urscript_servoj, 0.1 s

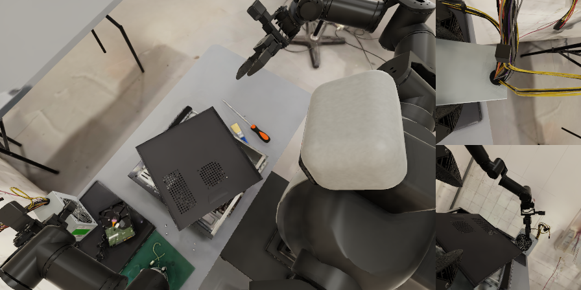R joints -24 -76 25 -96 -92 54 59, 387 -231 340, 10 97 -20, 50 -23 -84, 92. L joints -62 38 -39 -39 30 49 -27, 670 461 137, 57 -10 -82, -18 -98 0, 82. Camera 179 203 985, 20 -29 -93, -82 -57 0
servoj([-0.4204, -1.3243, 0.4386, -1.6690, -1.6053, 0.9355, 1.0378]) # right
rq_move(1) # right
servoj([-1.0828, 0.6551, -0.6798, -0.6841, 0.5154, 0.8570, -0.4771]) # left
rq_move(30) # left

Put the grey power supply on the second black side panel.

rq_move(0) # right
servoj([-1.0814, 0.6530, -0.6805, -0.6819, 0.5159, 0.8575, -0.4769]) # left
rq_move(144) # left
